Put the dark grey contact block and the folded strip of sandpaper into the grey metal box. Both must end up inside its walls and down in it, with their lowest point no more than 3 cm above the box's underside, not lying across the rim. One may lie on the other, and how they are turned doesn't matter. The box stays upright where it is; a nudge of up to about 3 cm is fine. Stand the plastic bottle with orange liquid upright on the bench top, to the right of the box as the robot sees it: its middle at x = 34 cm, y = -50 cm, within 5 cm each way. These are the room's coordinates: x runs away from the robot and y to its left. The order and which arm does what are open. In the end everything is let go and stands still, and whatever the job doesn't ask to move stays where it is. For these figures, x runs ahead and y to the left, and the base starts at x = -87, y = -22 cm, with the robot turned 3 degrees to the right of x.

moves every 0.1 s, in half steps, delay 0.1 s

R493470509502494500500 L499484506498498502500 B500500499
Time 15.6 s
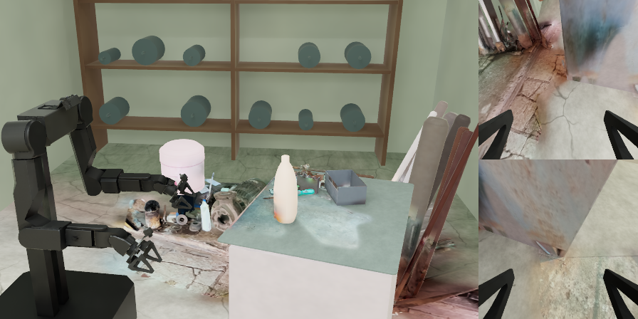C519 R426741639581555479486483402099e309716650 L448738773585553498489515402099e332716795

R486442514504488499500 L498472511497496507500
R491440507501490494500 L502466510
R482424503499486494500 L507446519498496500492
R473408519504478499500 L503434530497492507492
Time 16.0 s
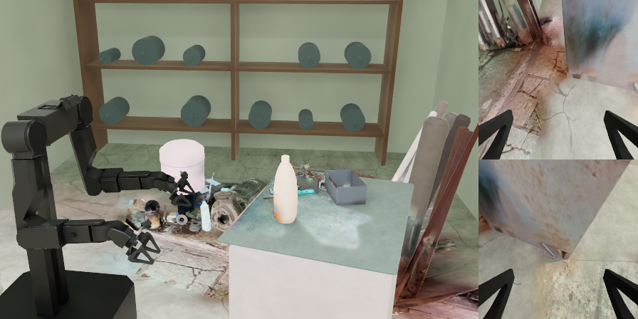C519 R425733643582556487494486401099e307715648 L447736774582557499490513401097e333716795

R471374519501476494500 L507410543497490505490
R476364514500476490500 L509404543497490505495
R476366512502478489494 L507406543497490505491
R477366508500480490494 L506408540497490505494
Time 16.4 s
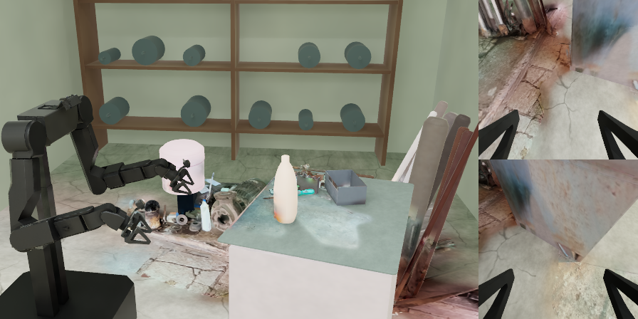C519 R418715651582557506514491401098e306713640 L447723780576565503495509401085e337715796

R482358511500478490495 L505408542497490505491
R483356511502478488500 L506408540495490505494
R481360509502478488500 L505410542497490507491
R478368512500478490500 L504412540497490507494
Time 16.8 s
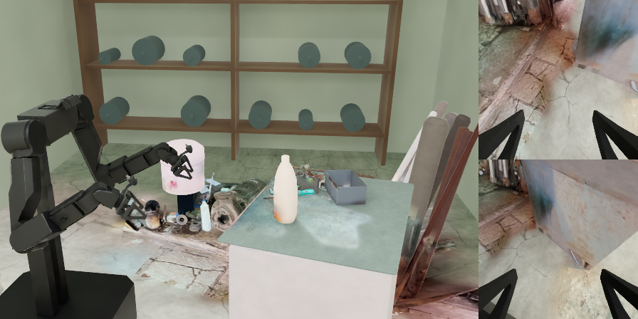C519 R413692657580555524531495405092e310709632 L446708787570571505502506400073e345712799

R480366513500478490500 L505412542497490507491
R480364515502478489500e556432416 L505412542497490507494
R480366513502480489494e554418408 L505412542497490505491
R471380523495476495494 L501414544509494509495
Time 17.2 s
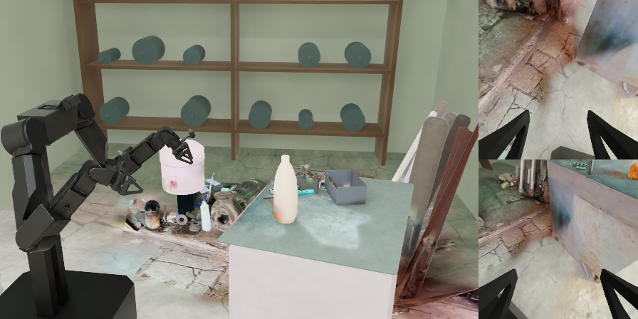C519 R409668661577551539546499411091e321700622 L447693793564577504511496401061e356702809

R472384539501472494495 L496418551518496511491e565260700
R474382543503472493500e566412443 L497418541510496511494
R475384534501474494500e558396434 L496422535506494511491
R472388527495474495500 L496430527500494512495e523352545
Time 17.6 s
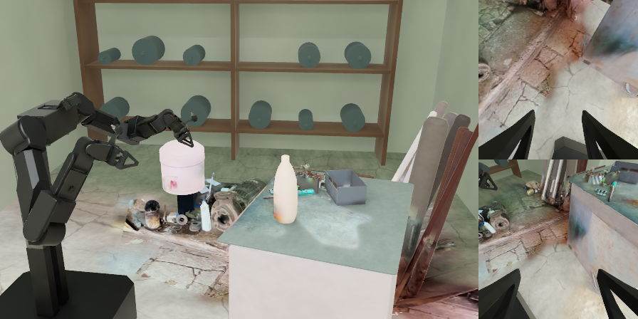C519 R404645668569547555562501422085e334686611 L446677801557582508517498401050e366663844

R475388532501474496500 L499422543505492509491
R477388536504474497500e560400470 L499420545504490510494
R490432524502484498500e530428475 L500460524501494508500e500422512
R505482495 L504486524506496501500
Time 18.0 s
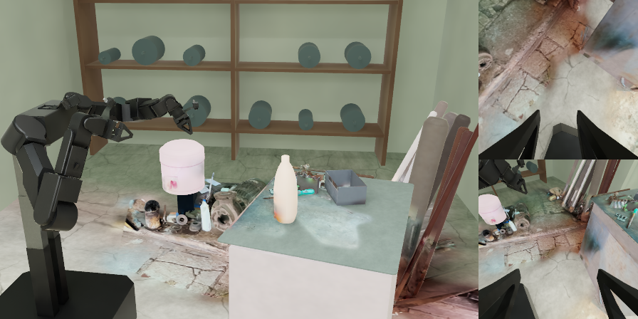C519 R397623676559543569577498436085e346669604 L445662806551586508520497402039e369640850

R511516490499504508500 L498514512503498506500
R509514495501502508500 L497514507
R507512495501502506500 L499510508
R507510495501502506500 L499510506
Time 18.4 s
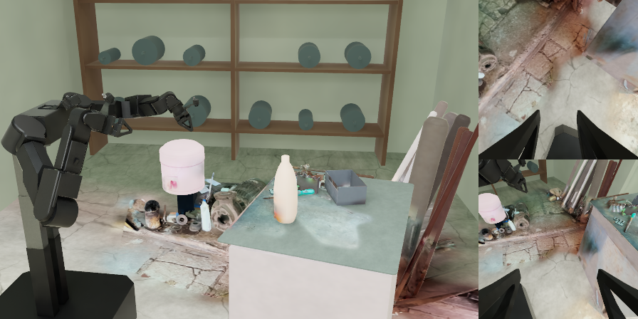C519 R397621676559544568577498436085e347666603 L446661807551585510521499402039e369636851

R505508495 L499508506
R503504495 L499504504
L499504504
L498502502
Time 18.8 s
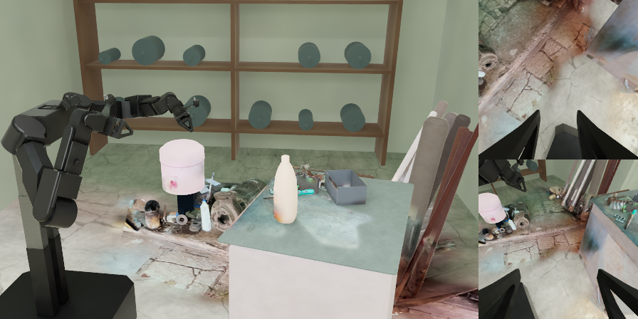C519 R398622675558545568576499435085e347666603 L446662808550586511522499402039e369636851

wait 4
B505499499
B510498498
B515498498
B519497498
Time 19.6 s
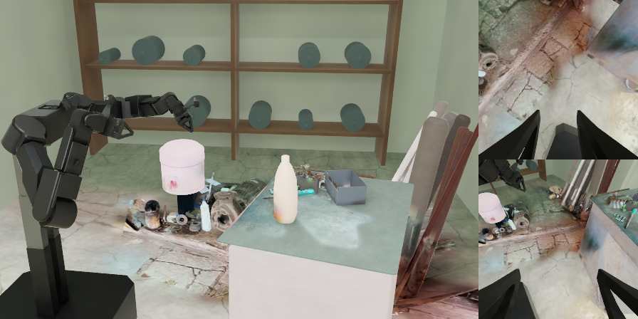C519 R399623675558545568576499435085e347666602 L446662808550586511522500402039e370636850

B520497497
B520496497
B520496497
B520496497
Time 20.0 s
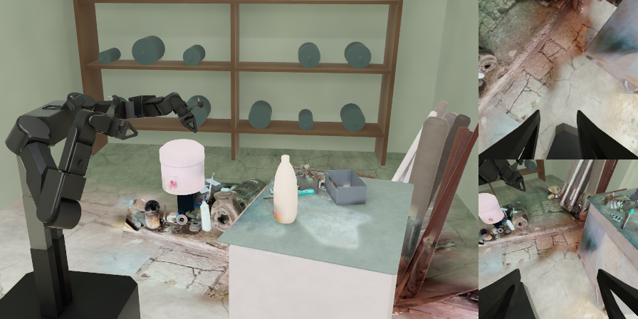C519 R403623673559545567576499435085e351666601 L451662806550586511521500402039e375636849

B520496498
B520496498
B520496498
B520496497
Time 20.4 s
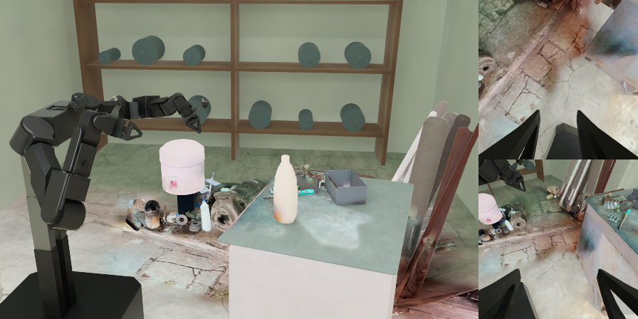C519 R407623671559545567575499434085e355666599 L456662803550586510521500402039e380636847

B520497497
B521497497
B521497497
B521496498
